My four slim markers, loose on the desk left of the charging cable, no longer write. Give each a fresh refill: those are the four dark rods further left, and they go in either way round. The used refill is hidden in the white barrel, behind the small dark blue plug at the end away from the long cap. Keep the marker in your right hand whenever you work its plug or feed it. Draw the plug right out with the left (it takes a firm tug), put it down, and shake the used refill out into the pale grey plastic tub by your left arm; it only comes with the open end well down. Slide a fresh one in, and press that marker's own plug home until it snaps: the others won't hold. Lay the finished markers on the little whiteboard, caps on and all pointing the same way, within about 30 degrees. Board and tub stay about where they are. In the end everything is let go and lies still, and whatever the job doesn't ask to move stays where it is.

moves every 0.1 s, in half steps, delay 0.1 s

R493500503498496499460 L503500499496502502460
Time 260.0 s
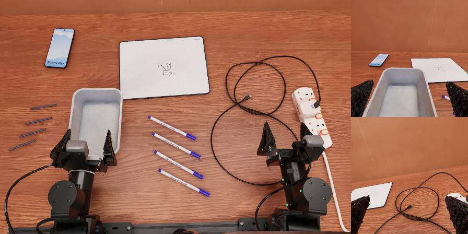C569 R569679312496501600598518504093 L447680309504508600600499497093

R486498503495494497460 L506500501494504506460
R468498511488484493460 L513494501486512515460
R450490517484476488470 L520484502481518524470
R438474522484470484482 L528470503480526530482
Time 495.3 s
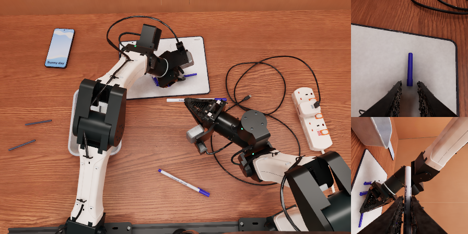C569 R507683329418505557499400507008 L508724369566574513522498402019

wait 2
L497482501503500499500
L499466502505500499500
L499438502511500497500
L499408502516500496500
L491402504516498496500
L483402506515498498500
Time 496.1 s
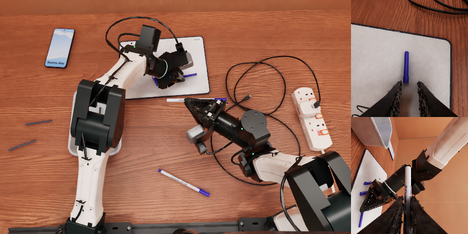C569 R507683329418505557499400507008 L508721368566574513522498402019

L459408499512498500500
L441416490508498502500
L436420494508498502500
L429414498512498503500
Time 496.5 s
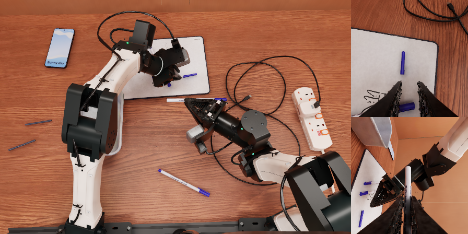C569 R507683329418505557499400507008 L503713365565575513523497403019

L430412493512500503500
L426410488512500503500
L445424498515500502500
L445430495513500501500
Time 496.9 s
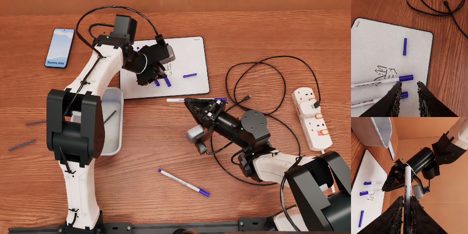C569 R507683329418505557499400507008 L492705362563576514525497403019

L436434486510502503500
L426430479509502505500
L441434493514500504500
R491498499 L440436495517502503500
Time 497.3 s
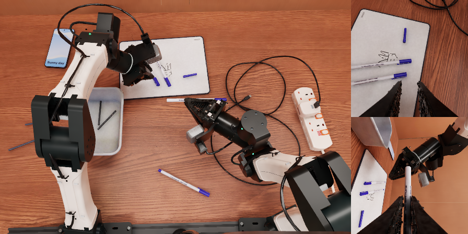C569 R507683329418505557499400507008 L482700359561578513527495404019

R482496499499502497500 L432442485512502503500
R472494500 L420444478510502503500
R477488503502502497500 L437448488512500503500
R461474507506502494500 L439452489514502504500
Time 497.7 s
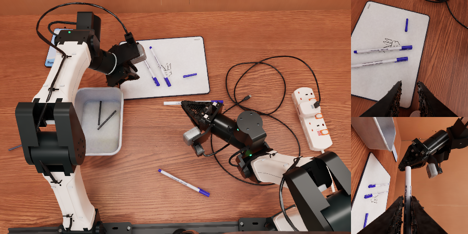C569 R505685328418508556497401510008 L472696356559579514529495404019

R443470506505504491500 L432456481511502504500
R426458503511504490500 L422460475509502505500
R451452508512506495500 L436460486511502504500
R452452511513508494500 L436462486513502505500
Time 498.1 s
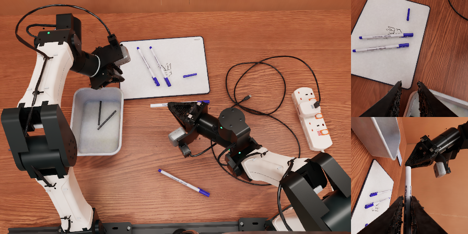C569 R495685327417515554490401512008 L461695353558580514530495405019

R440454511510508492500 L432464481513502505500
R420448506511506490500 L424464476512502507500
R441452509511506493500 L434464482512502507500
R443462510510508492500 L436468483512504507500
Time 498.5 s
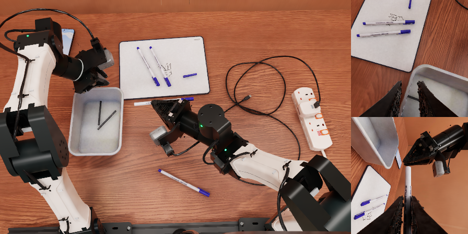C569 R484681327418519555484402510008 L451694350556582515532495405019

R436476511505508487500 L431468480510504506500
R419474508504506486500 L422466479512502507500
R439472508506506490500 L432466490514502508500
R441472509507508488500 L431466491514502508500
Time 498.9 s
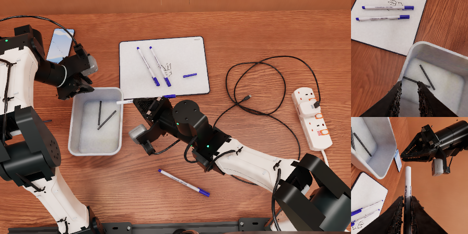C569 R473679327420525555477403509008 L440695345555583513533493406019

R435478508506508482500 L426466488513504510500
R420476506507506481500 L416468489513504510500
R443474506507506488500 L430474496514502508500
R463480508507506484500 L431490494511502509500
